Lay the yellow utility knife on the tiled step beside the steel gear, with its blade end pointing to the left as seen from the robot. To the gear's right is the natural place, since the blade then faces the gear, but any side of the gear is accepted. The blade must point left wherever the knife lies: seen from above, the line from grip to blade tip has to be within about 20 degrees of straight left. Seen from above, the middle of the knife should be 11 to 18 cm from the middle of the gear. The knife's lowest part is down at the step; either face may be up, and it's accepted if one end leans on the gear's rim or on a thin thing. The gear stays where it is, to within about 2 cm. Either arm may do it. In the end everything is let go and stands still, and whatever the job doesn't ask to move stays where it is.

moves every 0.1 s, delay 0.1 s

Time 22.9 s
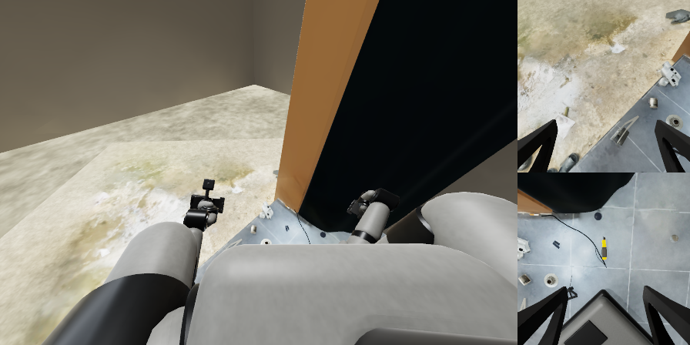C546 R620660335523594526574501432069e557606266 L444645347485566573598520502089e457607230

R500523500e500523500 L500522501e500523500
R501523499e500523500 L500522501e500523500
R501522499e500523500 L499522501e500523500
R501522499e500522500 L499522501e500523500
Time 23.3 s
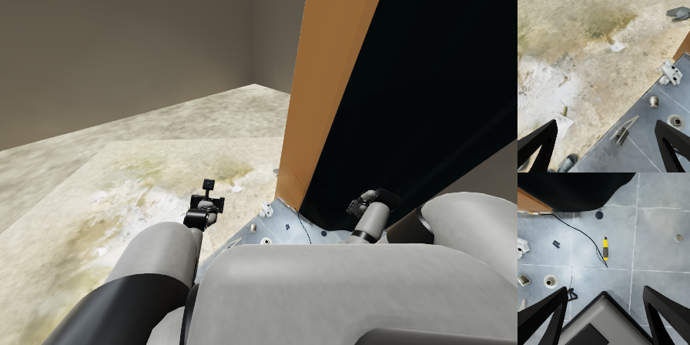C546 R620660335522594527574502433069e557606266 L444645347485566573598520502089e457607230

R501523499e500522500 L500522501e500523500
R501523499e501522500 L500522501e500523500
R501522499e501522500 L500522501e500523500
R501522499e500522500 L500522501e500523500
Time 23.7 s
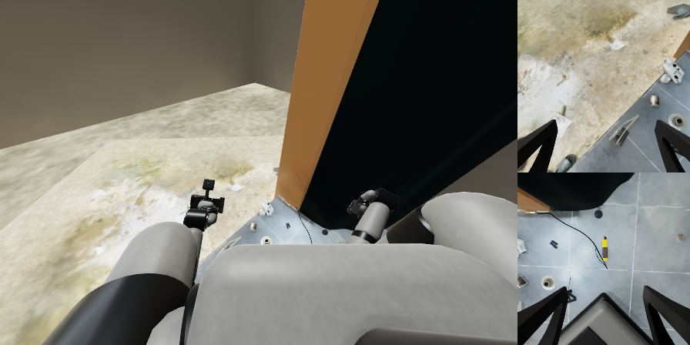C546 R620660335522594526574501433069e557606266 L444645347485566573598520502089e457607230

R501522499e500522501 L499522501e500523500
R501523499e500522500 L500522501e500523500
R500523500e501523500 L500522501e500523500
R500522500e501523500 L500522501e500523500
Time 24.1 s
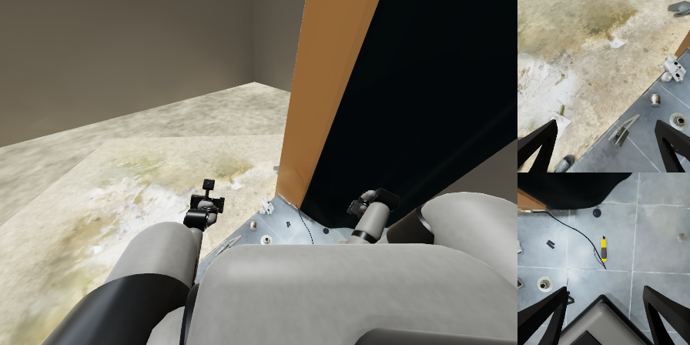C546 R620660335523594526574501432069e557606266 L444645347485566573598520502089e457607230

R501522500e500522500 L500522501e500523500
R501523499e500522501 L499522501e500523500
R501522499e500522500 L499522501e500523500
R501522500e501522500 L500522501e500523500
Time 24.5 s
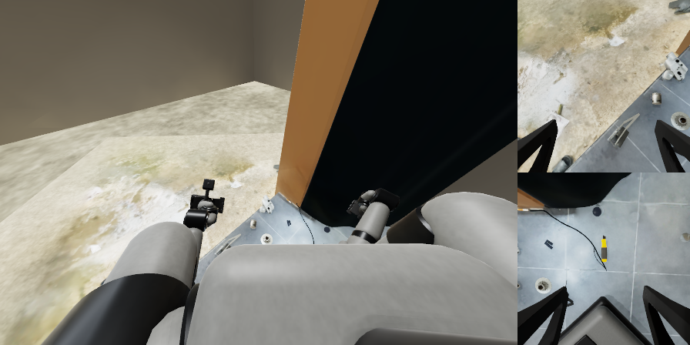C546 R620660335523594526574501432069e557606266 L444645347485566573598520502089e457607230

R500522500e501522500 L500522501e500523500
R500522500e500522500 L499522501e500523500
R501522499e500522501 L499522501e500523500
R501523499e500522500 L500522501e500523500
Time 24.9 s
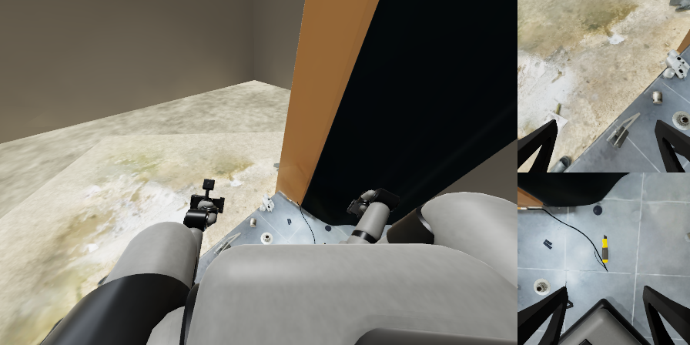C546 R620660335523594526574501432069e557606266 L444645347485566573598520502089e457607230

R500523499e501523500 L500522501e500523500
R500522500e501523500 L500522501e500523500
R500523500e501522500 L500522501e500523500
R500523499e500522500 L499522501e500523500
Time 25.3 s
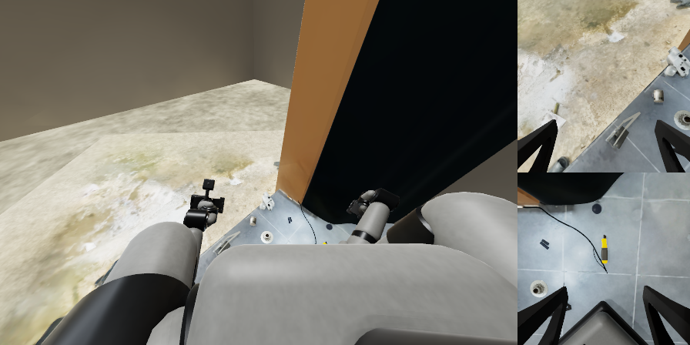C546 R620661335522594526574501433069e557606266 L444645347485566573598520502089e457607230

R501522499e500522501 L500522501e500523500
R501522499e500522500 L499522500e500523500
R501523499e501522500 L499522501e500523500
R500523500e501522500 L500522501e500523500
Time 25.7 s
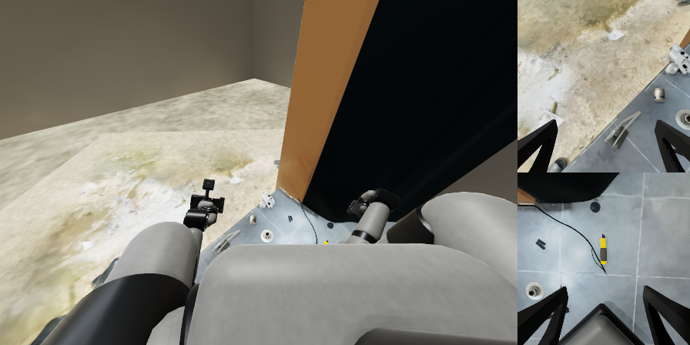C546 R620660334523594526574500432069e557606266 L444645347485566573598520502089e457607230

R500522500e501522500 L500522501e500523500
R500522500e500522500 L500522501e500523500
R501522499e500523500 L499522501e500523500
R501523499e500523500 L500522501e500523500
